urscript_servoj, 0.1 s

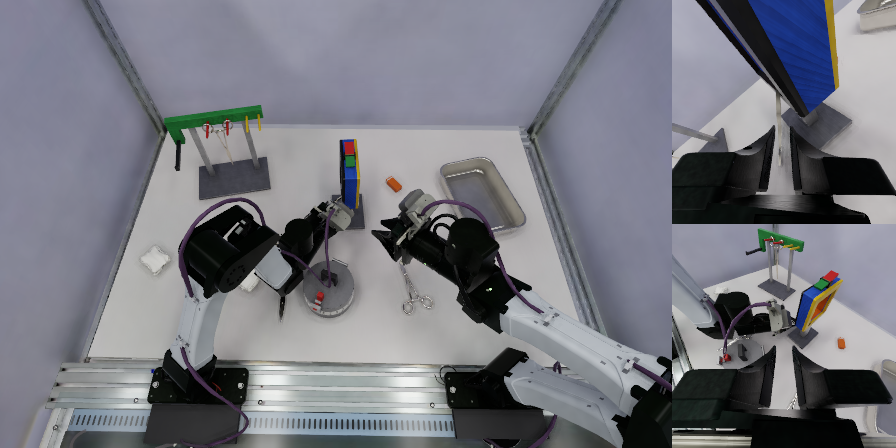R joints 37 58 30 20 -11 -6, 269 -66 216, 66 74 -14, 75 -65 7, 24. L joints -38 125 42 79 -11 28, 422 44 61, 89 -45 -7, -43 -77 -48, 21. Camera -110 12 854, 52 2 -85, 2 -100 -1
servoj([0.6384, 1.0151, 0.5239, 0.3501, -0.1971, -0.1017]) # right
rq_move(181) # right
servoj([-0.6571, 2.1750, 0.7287, 1.3709, -0.1848, 0.4942]) # left
rq_move(191) # left

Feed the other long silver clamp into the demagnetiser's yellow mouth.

rq_move(182) # right
servoj([-0.6513, 2.1741, 0.7312, 1.3446, -0.1853, 0.4908]) # left
rq_move(255) # left
